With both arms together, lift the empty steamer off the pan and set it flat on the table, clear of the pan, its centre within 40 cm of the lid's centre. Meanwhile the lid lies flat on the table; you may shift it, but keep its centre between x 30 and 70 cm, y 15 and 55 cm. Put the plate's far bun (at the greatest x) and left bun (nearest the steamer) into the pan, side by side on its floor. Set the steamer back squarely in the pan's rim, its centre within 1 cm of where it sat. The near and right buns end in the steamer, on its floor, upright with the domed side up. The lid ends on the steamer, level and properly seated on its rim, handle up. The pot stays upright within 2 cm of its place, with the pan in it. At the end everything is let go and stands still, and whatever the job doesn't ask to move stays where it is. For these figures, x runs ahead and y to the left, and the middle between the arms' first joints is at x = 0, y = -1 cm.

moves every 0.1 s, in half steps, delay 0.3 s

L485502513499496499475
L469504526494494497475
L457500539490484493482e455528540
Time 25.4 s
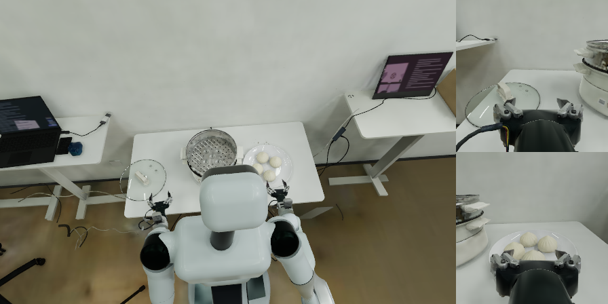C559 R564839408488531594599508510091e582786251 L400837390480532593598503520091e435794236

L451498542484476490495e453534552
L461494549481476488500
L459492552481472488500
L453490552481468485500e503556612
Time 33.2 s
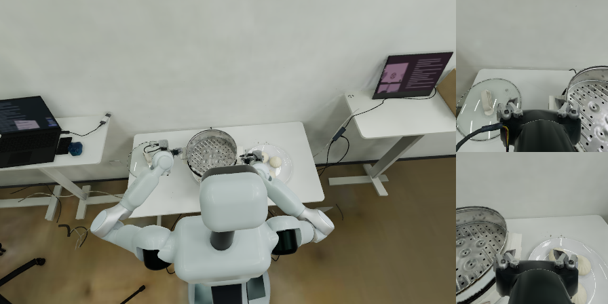C559 R525810436498571570600502501084e595789329 L424807441496573569600500506082e371773322

R483496506e495492514 L517496497e500492508
Le494488503
hold
hold
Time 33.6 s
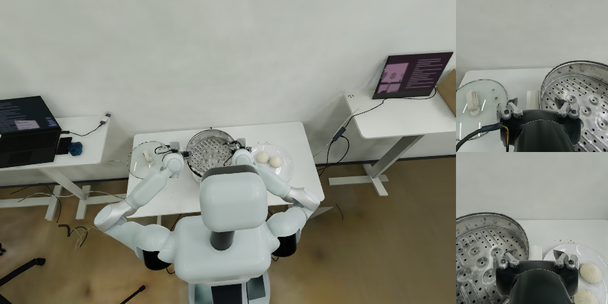C559 R513805441497572570600501503084e586785348 L434806439498572569600500503082e373772326

hold
R500520503 L499516507
R499536504 L497532514
R503562508e521484501 L495558517497502500500e493484504
R502576516499502499500e523478505 L499572518e490480507
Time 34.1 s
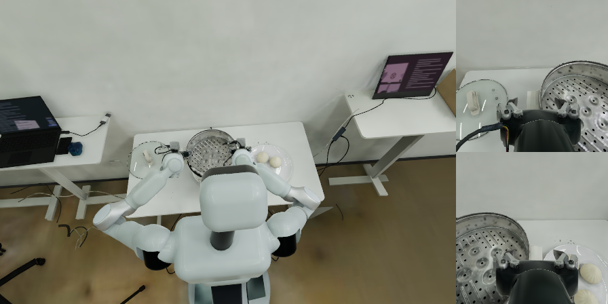C559 R513807442497571570600501503084e587784348 L434807440498572570600500502082e372770327

R510564518 L488560519
R506552514 L495550514
R502528507500502500460e509484508 L500528508500500500460
R501514499499502499460e510484510 L500516500500500500460e496490504
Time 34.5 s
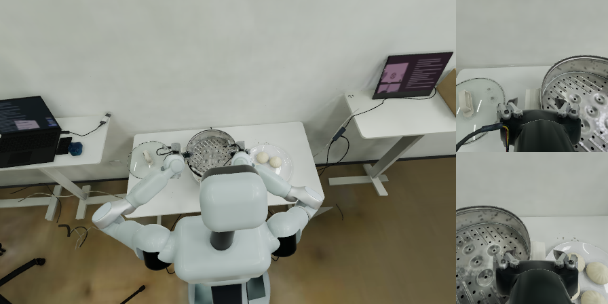C559 R513818445498572570600501502084e589782348 L433817443499572569600500501082e372769327

R501498501501498499460 L499504499500500500460e493486504
R503498503500500500460 L497502500500500500460
R497500500500500500460 L501500501500500500460
R497500500500500500460 L500500500500500500460
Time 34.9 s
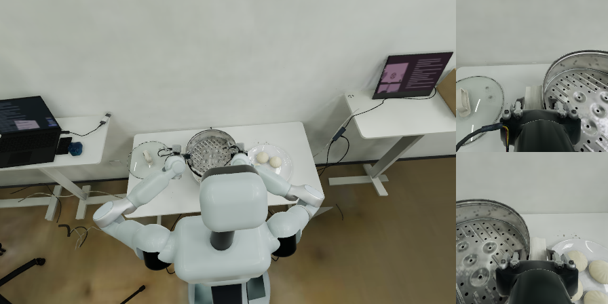C559 R513822445499572570600500501048e590781349 L433821444499572569600500501048e372769328

R497500500500498500460 L500500500500500500460
hold
hold
hold
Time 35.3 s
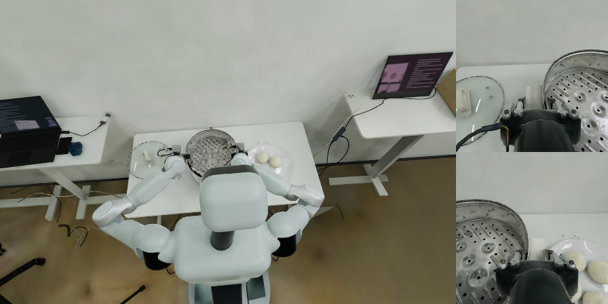C559 R513822446499572570600500502048e591780349 L433821444499572569600500501048e371768328

hold
R499488499 L500488500
R499476499 L500476500
R496450499e512462528 L499450501
R494428500e513450538 L496428501e482454516
R466426486 L467430479503498500490e459438485
R436440466504496501490 L438442454
R411472448501492501490e460490542 L415470429501492501490
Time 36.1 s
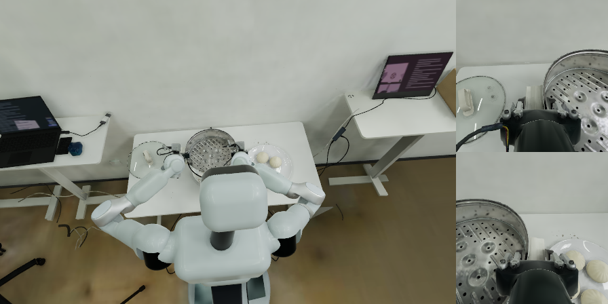C559 R513815444499573568600500502048e590777353 L433815443499573568600500501048e369764326

R403486445501490501490e469452561 L407486418503490500490
R400492445501488499490 L405498411501488501490
R400488451503486497490 L406496410501488501490
R402486452506484497490 L408496411500486500490
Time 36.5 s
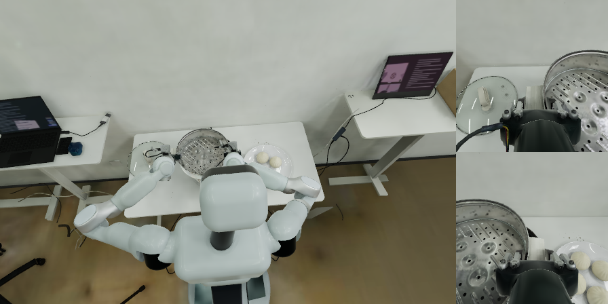C559 R498810435495573569600502506048e585771361 L418808431496572569600500506048e359752314

R400486451504484499490 L408498408500488500490
R399490447501486499490e419420564 L408498408500488500490
R396492447503486497490e408422558 L405500408500486503490
R394488451506484497490 L405500408500486503490
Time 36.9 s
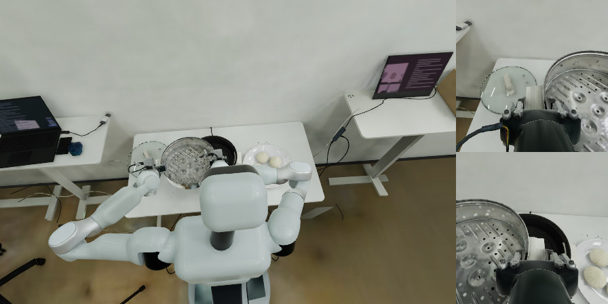C559 R478809425489572568599501515048e575758374 L399807413490572569599499515048e353735293

R394492448504484499490 L406502407499488501490
R393498444500486500490e396464525 L405504406499488501490
R393502444500486500490e393470516 L405508406499486501490
R406534454503488500490 L418544418497488503490
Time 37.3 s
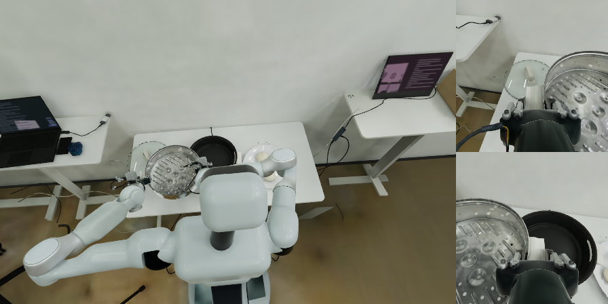C559 R458809414483572567597501524048e558748383 L380807395484572568597499524048e354714274

R420570459503490500490 L429578429497490503490e506468514
R453608471499492499490 L461614451497492500490e481518548
R480624486 L484630473
R497632494 L498636490
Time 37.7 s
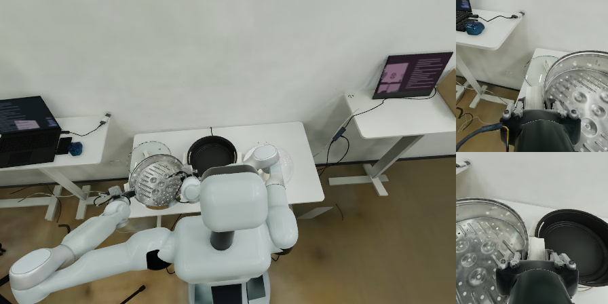C559 R439818405477571566594500533048e541749384 L363817379478571566595500532048e357704269

R497630494 L498634493
R499612496e499584463 L498616493
R500596494e503584459 L498600493
R500572494 L499570496
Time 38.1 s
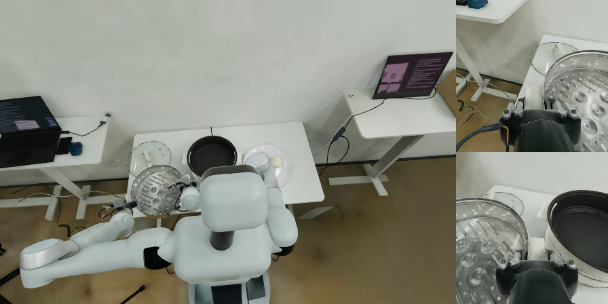C559 R437843404476572566594500535048e537761379 L362842377477572566594500534048e353715278

R501548496 L499546499
R499522501 L499522501
R499512501e510530481 L499514501
Re510526484 L499506501
